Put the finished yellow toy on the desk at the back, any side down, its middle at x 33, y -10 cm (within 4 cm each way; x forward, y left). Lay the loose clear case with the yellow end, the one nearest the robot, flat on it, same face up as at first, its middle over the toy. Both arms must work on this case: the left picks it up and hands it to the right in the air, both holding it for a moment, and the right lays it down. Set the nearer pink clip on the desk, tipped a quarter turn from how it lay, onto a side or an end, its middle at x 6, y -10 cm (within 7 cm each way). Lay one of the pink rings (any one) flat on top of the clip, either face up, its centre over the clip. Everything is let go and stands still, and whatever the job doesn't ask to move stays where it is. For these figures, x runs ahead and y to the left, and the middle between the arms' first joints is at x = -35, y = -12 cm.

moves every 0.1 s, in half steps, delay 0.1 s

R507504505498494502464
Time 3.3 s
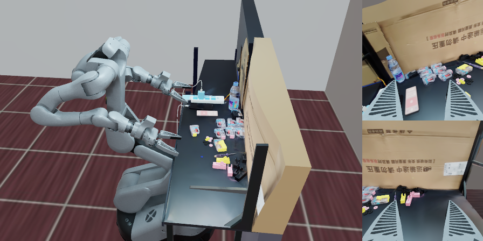C535 R497764571592537490489499401119e334724591 L512763698592537489478525406119e348726700

R513508513496490502464
R527516527493478507481
R536522538491470509505
R545524544489466511500
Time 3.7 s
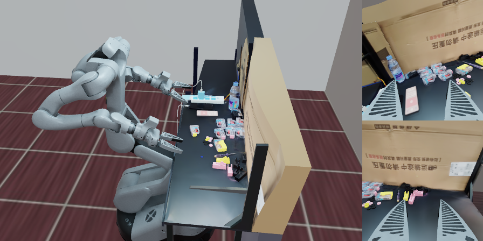C535 R501766574591540498499496400081e339729585 L512763698592537489478525406119e348726700

R547524545487464511500
R551522545487462509500e595560390
R551522545487462509500e603546387
R549524541485462512500
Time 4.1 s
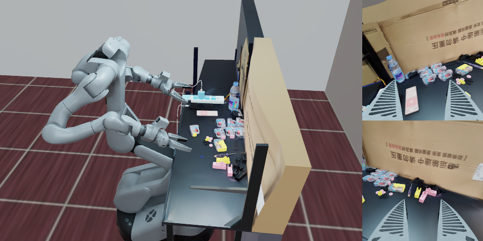C535 R509772583586548517525489404081e354742566 L512763698592537489478525406119e348726700

R548522539485462512500
R552520537487462509500
R551522541487462509500
R550522537485464510500
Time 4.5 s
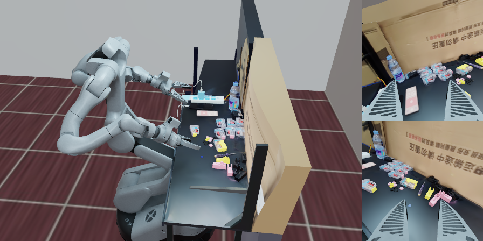C535 R517778592575557534550485415081e376745547 L512763698592537489478525406119e348726700

R552520533485464510500
R553516531485464510500
R559510530485464508500
R563504528485464506500
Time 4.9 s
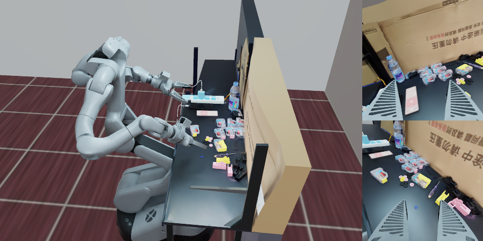C535 R524786602557567547572485433081e401741534 L512763698592537489478525406119e348726700

R569498523486464503500
R575492522486466501500
R577488526486466501500
R576488534488466503500
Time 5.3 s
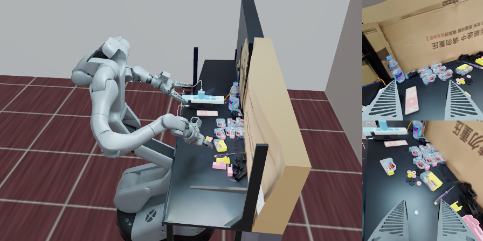C535 R531793609538576553589487456081e425735532 L512763698592537489478525406119e348726700

R574488538490464503500
R571492543490464505500
R567496545490464505500
R563498548490466505500
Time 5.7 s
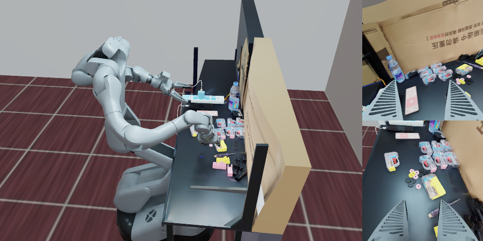C535 R542796615518583553598491480081e448733541 L512763698592537489478525406119e348726700

R553500543492468505500e602454568
R540496534494476505500e578452550
R541486524496482502500
R533492523496484502500
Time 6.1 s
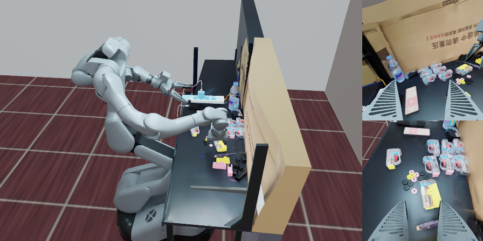C535 R549799622504586551600496500081e466726554 L512763698592537489478525406119e348726700

R522502522496484502500
R516502518496486502500e536466538
R514502515496490500500e531464529
R525486509498494496500
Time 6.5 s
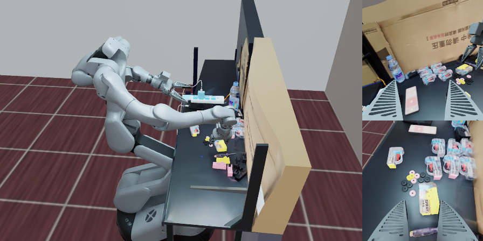C535 R552801625496588548600499510081e474722563 L512763698592537489478525406119e348726700

R517492510500494498500
R509500511498492502500
R507502509498492502500
R507500511498492502500e520478542
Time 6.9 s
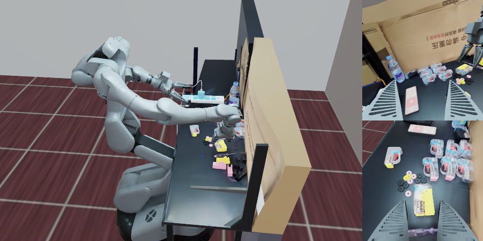C535 R555800626494588547599499513081e477718570 L512763698592537489478525406119e348726700

R505502506e514480521
R517486504
R510488503
R504496502
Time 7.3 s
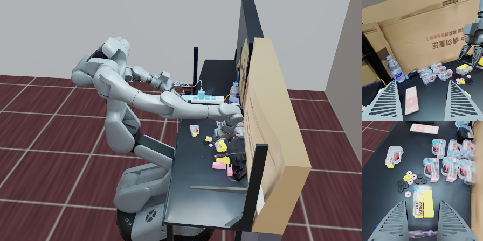C535 R555801627492588546599501516081e480715575 L512763698592537489478525406119e348726700

hold
hold
hold
hold
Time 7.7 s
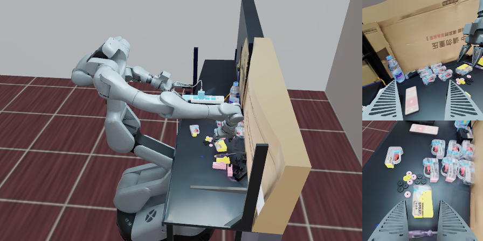C535 R556801627492588546599501516081e480715575 L512763698592537489478525406119e348726700

hold
R499514506
R497524510500498498500
R493530511
R493526507
R494522505
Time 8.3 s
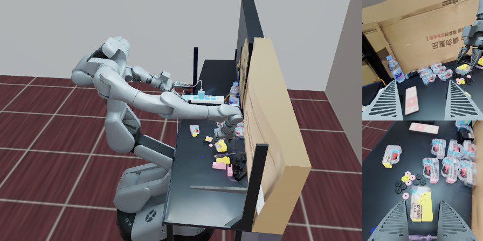C535 R556804629493588546599499517081e480716577 L512763698592537489478525406119e348726700

R494518503
R494518503498498502500
R494518503e503500526
R493516507e502500518
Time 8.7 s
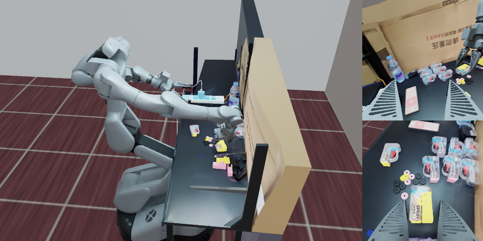C535 R555807630492588546599500517081e480717580 L512763698592537489478525406119e348726700

R506498503
R503500506
R498504504
R498504502
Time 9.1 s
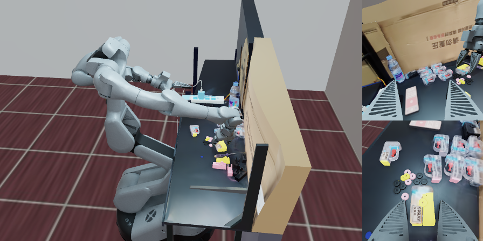C535 R555808631492589546598500518081e480717583 L512763698592537489478525406119e348726700

R496504500
R496504500
R496504500
R496504500
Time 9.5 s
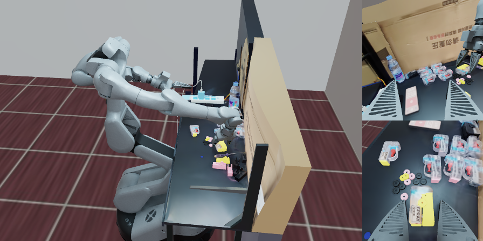C535 R555808631492589546598500518081e480718584 L512763698592537489478525406119e348726700

R496502500e499500492
Re499500488
R504494500e501498488
R502496502e501500488
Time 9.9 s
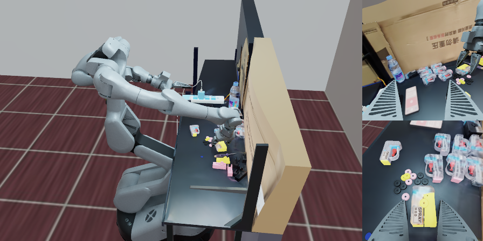C535 R554809631491589546598501518081e480718585 L512763698592537489478525406119e348726700

Re499500488
Re499500488
Re499502490
Re499502488
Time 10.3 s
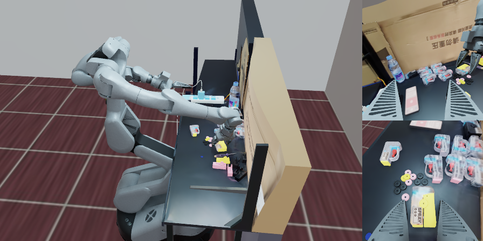C535 R554809631491589546598501518081e480718584 L512763698592537489478525406119e348726700

Re499502488
R502500500500500498460
R502500500500498498460
R500500498500500500460
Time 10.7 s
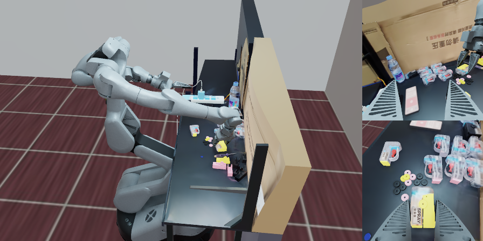C535 R555809631492589546598500518061e480717584 L512763698592537489478525406119e348726700

R500502498500500500460
R500502498500500500460
R498502500500500500460
R498488500
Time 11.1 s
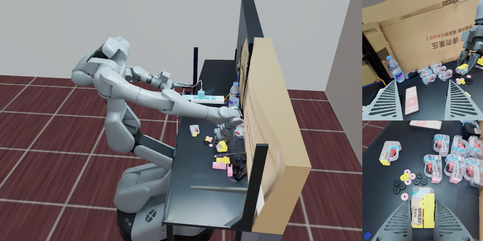C535 R555809631492589546598500518058e480717583 L512763698592537489478525406119e348726700

R498476500
R506456495500506500490
R509442493500510500490
R517456492500520500490
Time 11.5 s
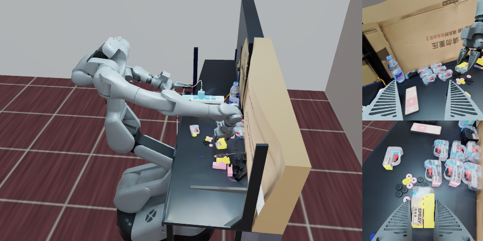C535 R554803632492588546599500517058e480713574 L512763698592537489478525406119e348726700

R521476494500530500490
R521492494498536500490e490474447
R523496494498538500490e491480457
R523498492498538500490
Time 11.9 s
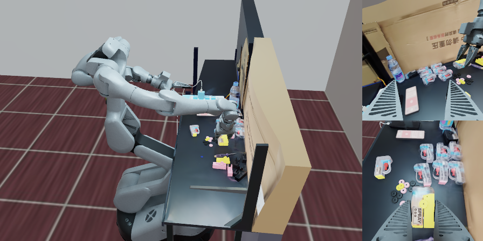C535 R558799632502588547600500496058e480708564 L512763698592537489478525406119e348726700

R524498496500538500490
R522500496500538500490
R518504496498538500490
R514508495498538502490
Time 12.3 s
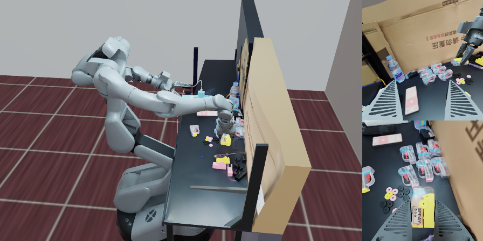C535 R564798633515588545595499470058e478707559 L512763698592537489478525406119e348726700

R514508497498538502490
R516510496498538502490
R514510497500536502490
R512512499500536502490
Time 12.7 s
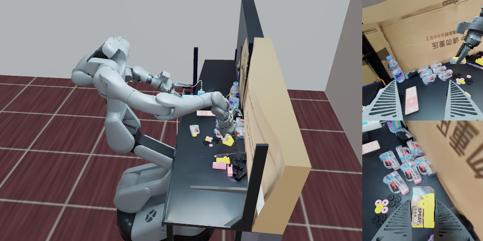C535 R569798632527588539583499445058e478709560 L512763698592537489478525406119e348726700

R510514499498536504490e497542528
R508514501498536504490e498542536
R504520502498536504490
R506518501498536504490
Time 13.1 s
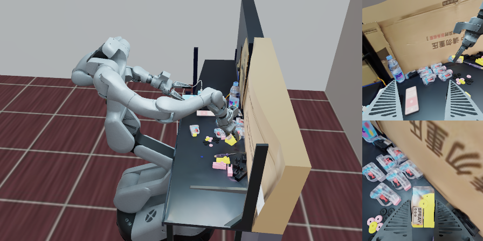C535 R574797632536588531566500424058e477715565 L512763698592537489478525406119e348726700

R508516503500536504490
R504524504500532504490
R502532504500528502490
R499536506500516502490e495514515
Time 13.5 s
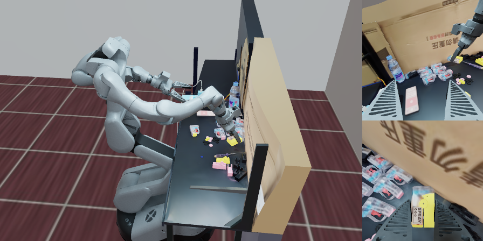C535 R577799632542588521545500411058e477721573 L512763698592537489478525406119e348726700

R499532508e498502502
R508516497
R510508499
R504512500500502500490
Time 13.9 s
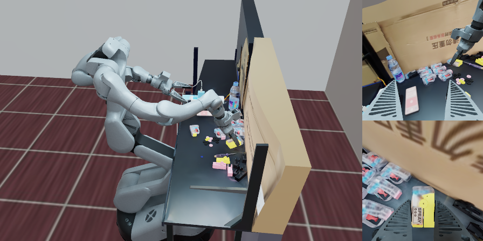C535 R577805633542589520541501409058e476723574 L512763698592537489478525406119e348726700

R502508502
R500510502
R502512500
R502514500
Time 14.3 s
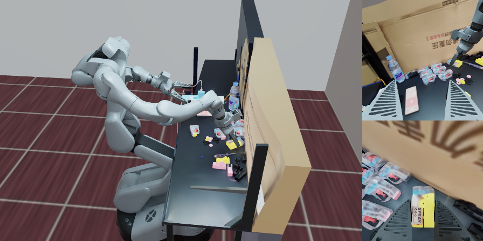C535 R577807633542589519540501408058e476724575 L512763698592537489478525406119e348726700

R500510502
R500506502
R500504500
hold
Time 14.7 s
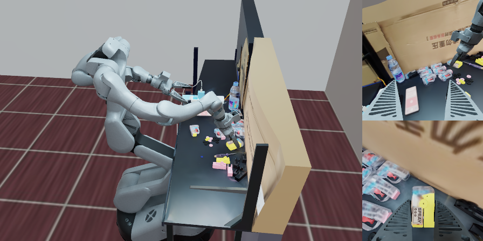C535 R577808633542589519540501408058e476724575 L512763698592537489478525406119e348726700

hold
hold
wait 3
R500502500500500500517 L502506498500504502465
R500500500500500500517 L501510494503510506464
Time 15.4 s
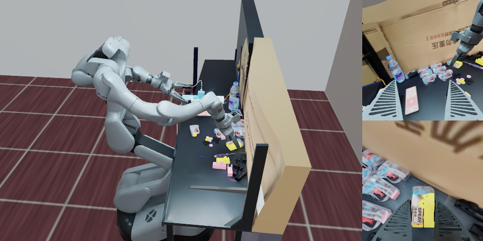C535 R577808633542589519540501408059e476724575 L512763698592538488478526406110e348727701

R500500500500500500517 L507522487503518510484e526538578
R500500500500500500505 L510526481505526514505e543552600
R494486497 L511530473508532515500
R485472494 L515526474507532513500
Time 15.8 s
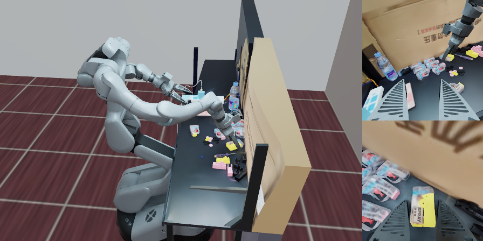C535 R577808633543588519540501408074e475724574 L512769696586547477463526411082e354734713

R467460491500494500500 L516530476508532515500
R451454491500486498500 L516532476508532515500
R465472490500490500500e491488451 L513516487505520508500
R457486492500482500500e488484443 L511520489505520510500
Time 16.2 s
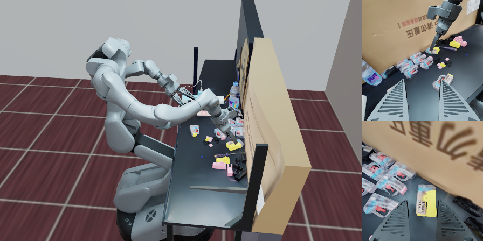C535 R571801633542588522545501411074e474724567 L514776691574556463442525422082e369743729

R450476501502470496500 L508532481506526515500
R440474502503464494500 L514534480508532517500
R432482499503462494500 L514534482508532515500
R432484501504462496500 L517534486510532515500e604470594
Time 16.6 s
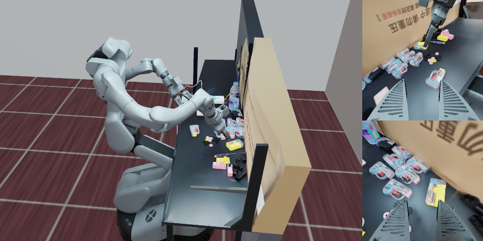C535 R559797635538586533563502422074e470721555 L515783687559565453426520436082e385745742

R434480503504464496500 L514534484510532517500e608454593
R436478505503464494500 L513538489512532517500
R440478506503464494500 L513534489510530515500
R466484502502478496500 L514518495505520508500e569456543
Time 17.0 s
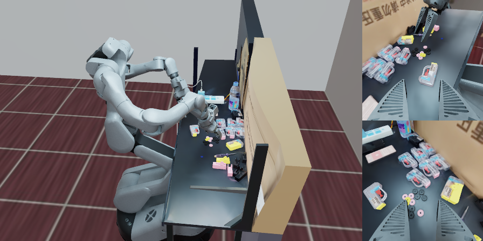C535 R545795636530584545582502442074e464718544 L516791683539574446412513455082e404739757

R474484501502482496500 L513514493505518508500e565448541
R468486505504480496500 L508522495507520509500
R468486505504482498500 L512516495507518507500
R480490502502488498500 L510508495503512506500
